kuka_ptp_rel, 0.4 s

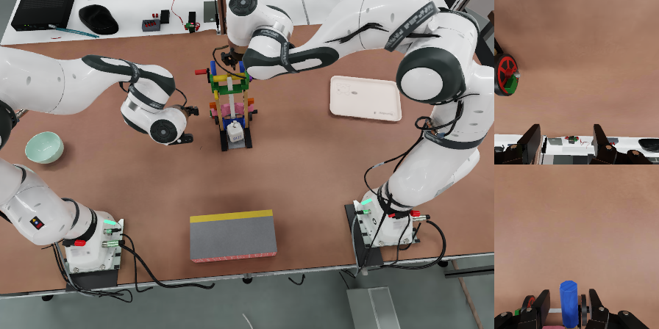R joints 26 18 23 -104 -28 131 63, 503 -50 257, 34 1 -94, 4 -100 1, 49. L joints -47 2 -3 -145 90 146 49, 404 187 152, 71 2 -70, -4 100 -1, 62. Camera -264 -18 1050, 42 -2 -91, -8 -100 -1

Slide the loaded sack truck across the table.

R: PTP_REL {A1 0.13, A2 0.21, A3 -0.08, A4 0.45, A5 -0.21, A6 -0.25, A7 0.14}
R: GRIP(0.4)
